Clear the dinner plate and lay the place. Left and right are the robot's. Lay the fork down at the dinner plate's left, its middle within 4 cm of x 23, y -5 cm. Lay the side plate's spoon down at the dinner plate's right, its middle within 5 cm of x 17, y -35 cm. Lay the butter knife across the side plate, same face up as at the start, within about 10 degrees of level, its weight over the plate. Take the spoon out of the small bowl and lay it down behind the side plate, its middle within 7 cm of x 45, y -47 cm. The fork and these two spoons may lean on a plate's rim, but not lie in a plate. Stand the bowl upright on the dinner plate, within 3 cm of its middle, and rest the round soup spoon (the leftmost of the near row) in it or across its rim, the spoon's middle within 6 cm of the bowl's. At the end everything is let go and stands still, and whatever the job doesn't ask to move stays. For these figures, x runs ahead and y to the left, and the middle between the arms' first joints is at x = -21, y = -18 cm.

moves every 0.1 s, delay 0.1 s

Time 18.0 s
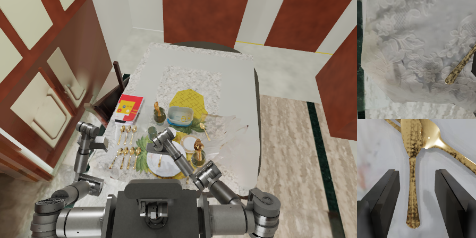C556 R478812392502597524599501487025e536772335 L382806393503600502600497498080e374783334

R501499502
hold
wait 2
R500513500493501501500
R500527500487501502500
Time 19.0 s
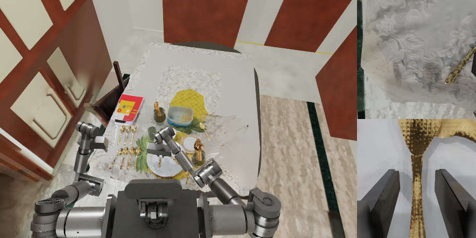C556 R478826392500600506599501485025e537770338 L382806393503600502600497498080e374783334

R503502502
hold
hold
hold
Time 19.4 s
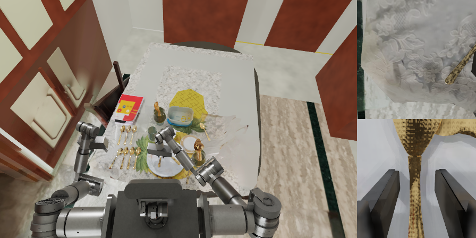C556 R479827393500600507599501485025e539770340 L382806393503600502600497498080e374783334

hold
R500500500500500500475
R500500500500500500475
R500500500500500500490
R500500500500500500490
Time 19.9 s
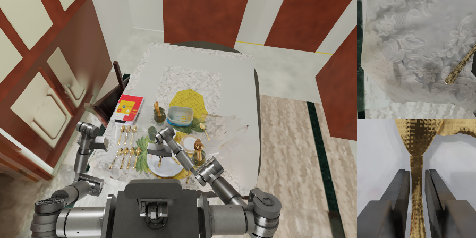C556 R479827393500600507599501485010e539769340 L382806393503600502600497498080e374783334

R500500500500500500490
R500491500
R500481500
R506471509
R513465517500499500490
R528475532499497500490
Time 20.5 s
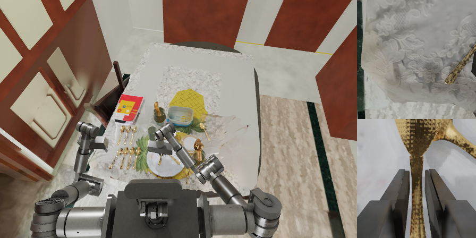C556 R482816395501600506599500486010e541766345 L382806393503600502600497498080e374783334

R540486545499496500490
R549493549499497500490
R552496548499496500490
R558498530499495499490
